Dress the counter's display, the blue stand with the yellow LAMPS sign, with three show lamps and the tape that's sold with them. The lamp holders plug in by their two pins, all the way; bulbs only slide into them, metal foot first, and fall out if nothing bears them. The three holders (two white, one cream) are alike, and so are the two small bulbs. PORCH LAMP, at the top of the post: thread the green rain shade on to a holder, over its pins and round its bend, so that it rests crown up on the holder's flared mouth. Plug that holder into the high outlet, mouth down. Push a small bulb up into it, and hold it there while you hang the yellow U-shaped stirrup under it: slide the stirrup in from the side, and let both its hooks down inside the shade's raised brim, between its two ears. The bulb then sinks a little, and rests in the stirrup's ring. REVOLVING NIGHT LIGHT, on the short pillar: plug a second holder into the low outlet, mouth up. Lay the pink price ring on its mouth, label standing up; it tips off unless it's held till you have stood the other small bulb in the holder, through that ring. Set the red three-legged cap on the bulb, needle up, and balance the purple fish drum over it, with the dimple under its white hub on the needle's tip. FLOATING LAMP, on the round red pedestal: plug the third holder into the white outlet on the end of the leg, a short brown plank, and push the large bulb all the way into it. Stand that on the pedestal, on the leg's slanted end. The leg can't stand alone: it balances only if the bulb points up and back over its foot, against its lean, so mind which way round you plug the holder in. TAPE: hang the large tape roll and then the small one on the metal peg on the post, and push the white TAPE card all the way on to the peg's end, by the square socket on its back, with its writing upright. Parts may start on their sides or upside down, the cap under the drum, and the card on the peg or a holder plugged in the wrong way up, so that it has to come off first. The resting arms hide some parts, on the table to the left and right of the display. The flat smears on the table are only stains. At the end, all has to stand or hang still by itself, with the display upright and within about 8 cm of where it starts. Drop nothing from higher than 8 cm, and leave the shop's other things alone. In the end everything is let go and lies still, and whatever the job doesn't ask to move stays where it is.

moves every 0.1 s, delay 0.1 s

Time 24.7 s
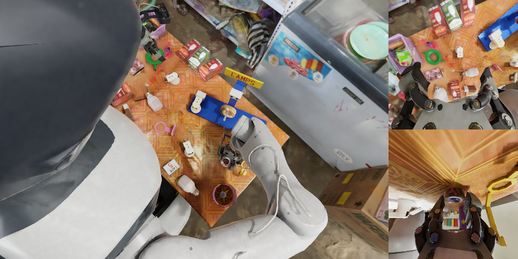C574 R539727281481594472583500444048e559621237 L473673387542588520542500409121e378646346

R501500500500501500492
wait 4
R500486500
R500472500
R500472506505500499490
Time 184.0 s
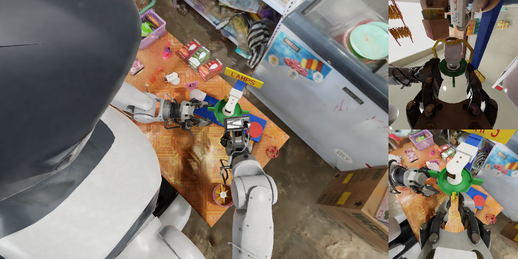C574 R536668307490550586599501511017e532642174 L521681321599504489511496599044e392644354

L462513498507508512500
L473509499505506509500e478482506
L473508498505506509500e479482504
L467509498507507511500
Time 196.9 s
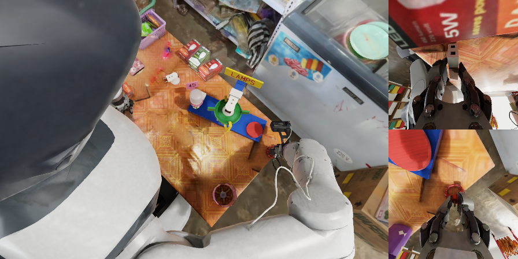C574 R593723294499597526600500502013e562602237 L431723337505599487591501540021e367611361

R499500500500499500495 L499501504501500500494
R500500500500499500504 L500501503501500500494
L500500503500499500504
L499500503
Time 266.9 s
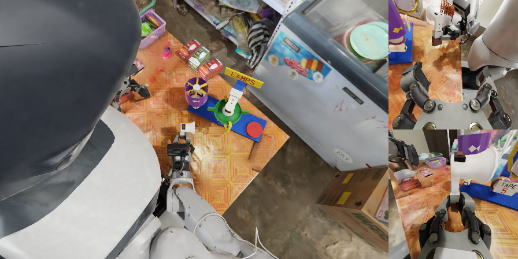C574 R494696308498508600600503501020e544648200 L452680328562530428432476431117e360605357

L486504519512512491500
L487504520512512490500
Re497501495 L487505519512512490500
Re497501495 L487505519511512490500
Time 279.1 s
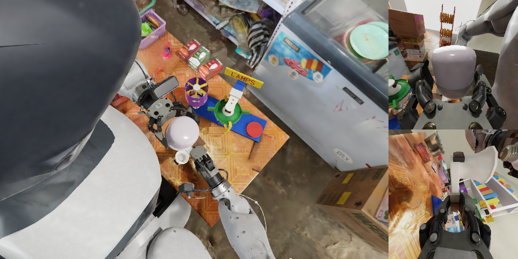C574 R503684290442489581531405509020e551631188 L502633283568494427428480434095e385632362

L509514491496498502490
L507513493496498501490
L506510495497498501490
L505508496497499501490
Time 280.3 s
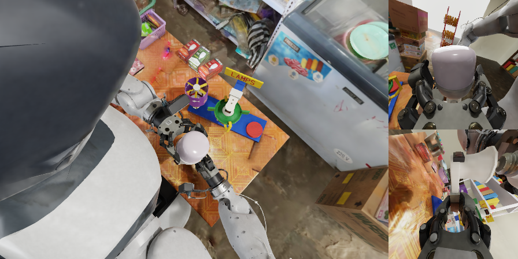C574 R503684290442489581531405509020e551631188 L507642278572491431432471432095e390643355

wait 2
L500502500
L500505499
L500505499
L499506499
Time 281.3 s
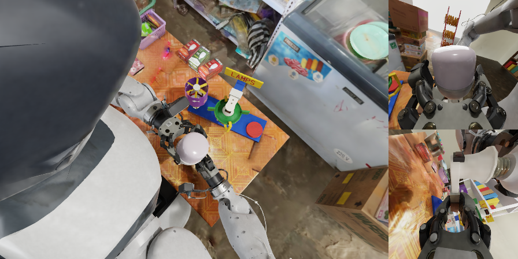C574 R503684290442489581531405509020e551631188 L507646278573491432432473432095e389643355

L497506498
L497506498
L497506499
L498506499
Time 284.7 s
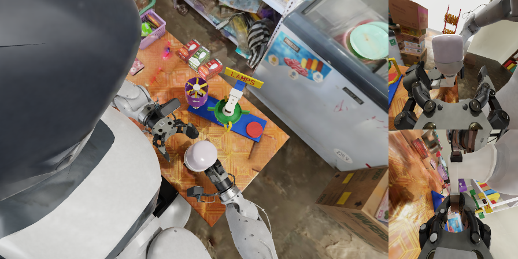C574 R514685286446489583535407511020e551628186 L500654282573491432432472432110e383640355

R531504497496504505490 L485499513
R535505497496505504490 L484501515
R534507501495505505490 L484501515
R535509505494506507490 L483501515
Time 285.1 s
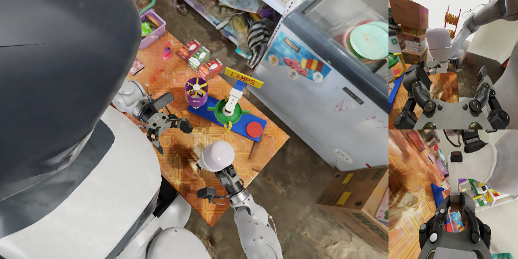C574 R526687285452490587544411514020e551628186 L494655287572490432432472432110e378635356

R532508507495506506490 L485501514
R529509510495505506490 L491500507
R531510513494506508490 L497499502
R529509513495506507490 L499498499
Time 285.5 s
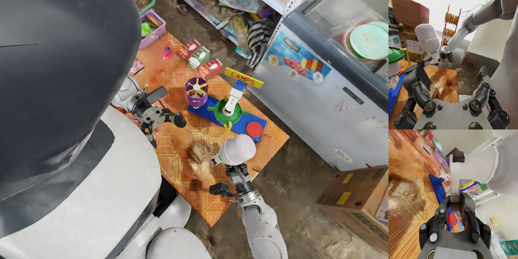C574 R540691289461494592555418518020e551629188 L490656291573491432432472432110e375632357

R528510514495506507490 L499497499
R529512516494507508490 L499497499
R528510516494507508490 L499498500
R527510517494507508490
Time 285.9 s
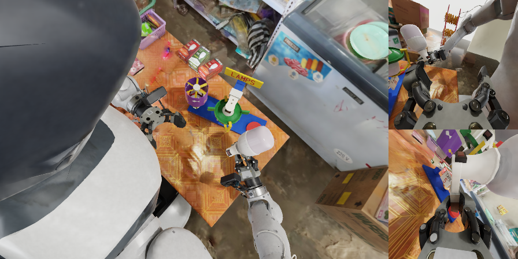C574 R551696294470498595566427519020e552632192 L490655291572491432432472432110e375632357

R529511519494507508490
R526510518495506507490
R524510521495506507490
R522511524494507508490
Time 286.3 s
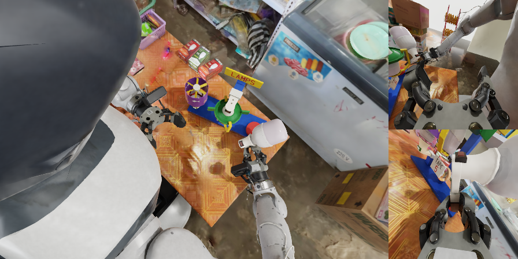C574 R563702302480505598577439518020e552635198 L490655291572491432432472432110e375632357

R519509524495506507490e504503519
R511506522496504505490e504502518
R504506520497502504490
R501504518498502504490
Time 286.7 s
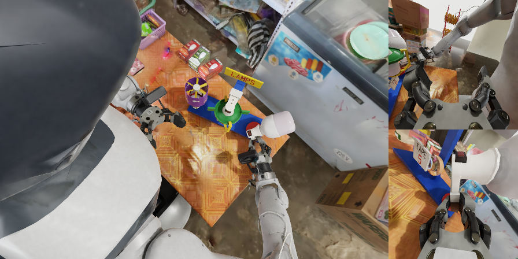C574 R567705309485509599582445517020e553636203 L490655291572491432432472432110e375631357

R502504515498502503490
R502501512499502502490
R502500510
R501501509499501501490
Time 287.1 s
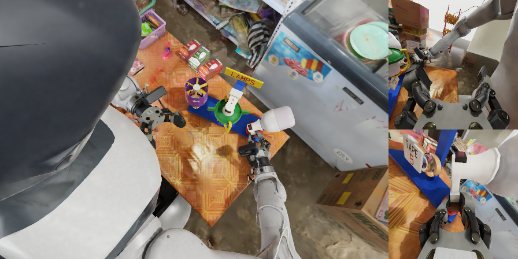C574 R568707313488511599584449516020e553638206 L490655291572491432432472432110e375631357

R502501509
R502500509499501502490
R502500508
R501499506
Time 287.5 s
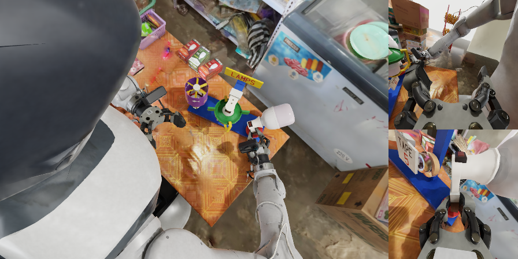C574 R568707316488512599585450516020e553638208 L490655291572491432432472432110e375631357

R501499503
R501499502
R501499502
R501498502
R501498501
R501498501
R501499501
R501499501
R501498501
R501498501
R501498501
R501498501
R501498501
R501499501
R500499501
hold
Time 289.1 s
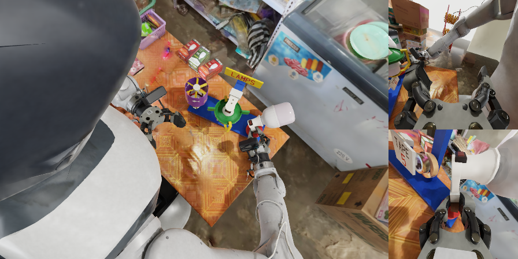C574 R568707317488512599585450516020e553639209 L490655291572491432432472432110e375631357

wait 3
R500502500
R500505500
R500506499
R499507499500500499490
R499508499
R498506499
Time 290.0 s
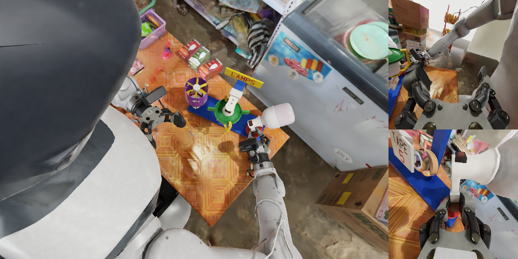C574 R569709317489512599585450516020e552640209 L490655291572491432432472432110e375631357

R497506499
R498506499
R498507499
R498507499
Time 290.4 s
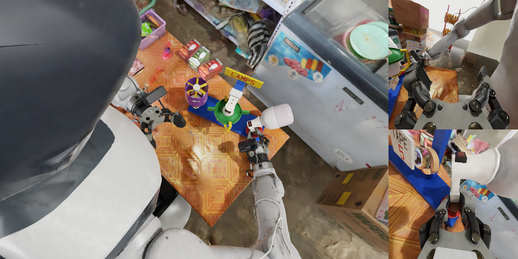C574 R569711317489512599585449515020e551641210 L490655291572491432432472432110e375631357

R498505499
R498503500
R498502500
R498502499
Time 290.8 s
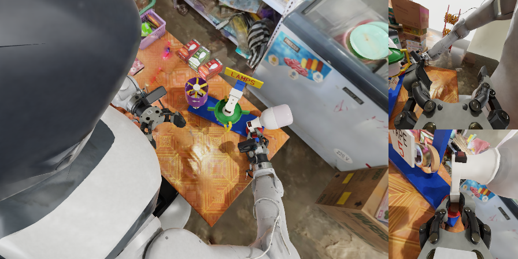C574 R569712317489512599585449516020e551642211 L490655291572491432432472432110e375631357

R498502499
R499502499
R499502499
R498502499
R498501499
R498501499
R498502499
R499502499
R499502499
R499502499
R499502499
R499502498
R499502499
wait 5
R500501499500500500516
R500501499500500500516
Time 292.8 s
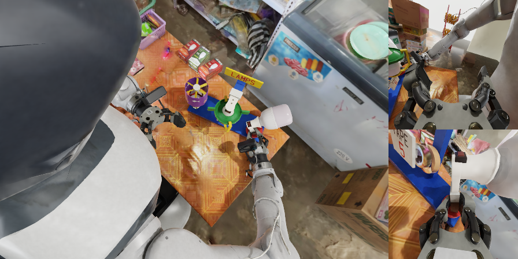C574 R568712317489512599585449516021e551642211 L490655291572491432432472432110e375631357

R500501499500500500513
hold
hold
hold
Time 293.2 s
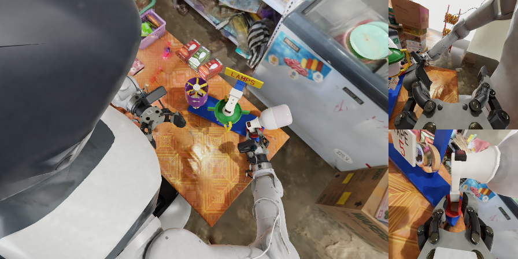C574 R568712316489512599585449516034e551642210 L490655291572491432432472432110e375631357

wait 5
R501499491
R502498483
R503498479
R502499487
R501499490
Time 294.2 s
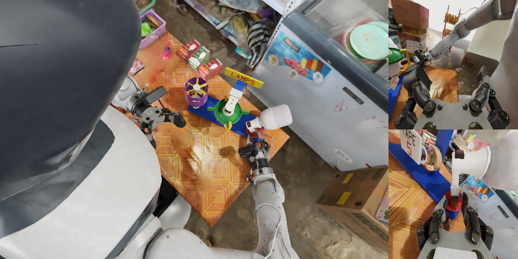C574 R569711310489512599585449516034e551640207 L490655291572491432432472432110e375631357

R501499490
R502499489
R501499491
R501499492
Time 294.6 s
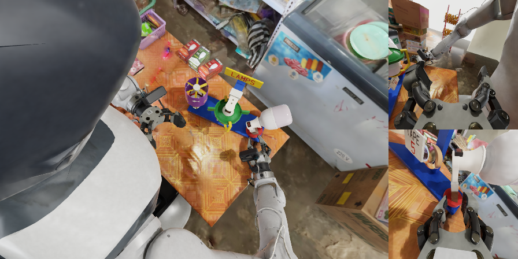C574 R569711307489512599585449516034e552639205 L490655291572491432432472432110e375631357

R501499492
R501499492
R500499493
R500500496
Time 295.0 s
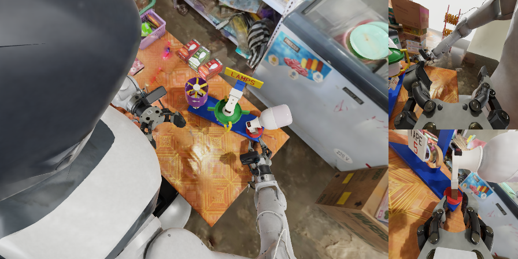C574 R570710305489512599585449516034e552638203 L490655291572491432432472432110e375631357

hold
hold
hold
hold
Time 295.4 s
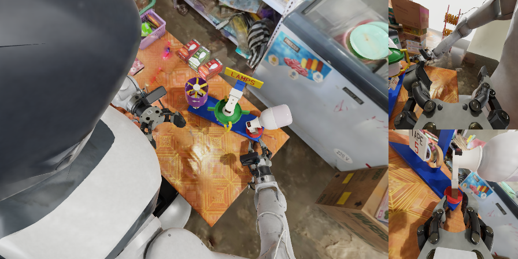C574 R570711304489512599585449516034e552638203 L490655291572491432432472432110e375631357

hold
hold
hold
hold
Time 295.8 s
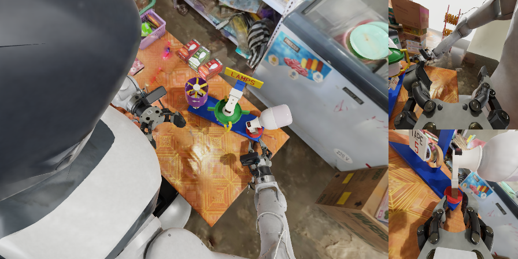C574 R570711304489512599585449516034e552638203 L490655291572491432432472432110e375631357

hold
hold
hold
hold
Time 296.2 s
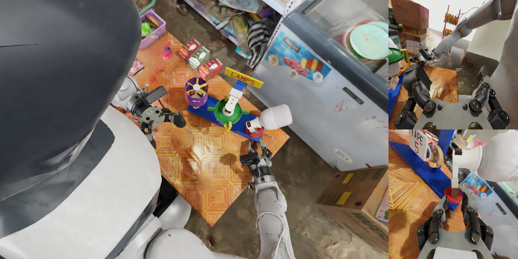C574 R570711304489512599585449516034e552638203 L490655291572491432432472432110e375631357

done
